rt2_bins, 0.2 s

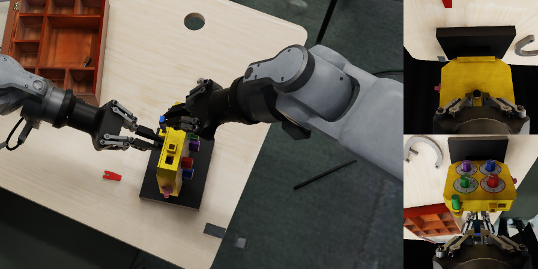R 411 231 225, -14 69 -71, -98 -19 0, 12. L 402 243 124, 17 -90 -41, 98 19 -1, 14. Camera 108 33 1015, 35 15 -92, 40 -92 0

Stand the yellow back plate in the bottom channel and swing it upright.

0 128 128 125 128 128 128 255 128 128 128 128 128 128 255
